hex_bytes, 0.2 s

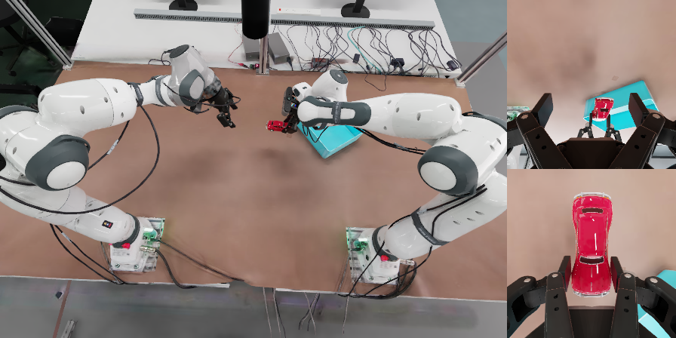R 152 932 617, -37 93 5, 16 1 99, 47. L -70 850 604, 43 90 -3, 5 2 100, 88. Camera 1127, 1 92 40, 100 -1 0

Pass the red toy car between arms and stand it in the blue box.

610971747784801953EEA8CA80571E800800800000
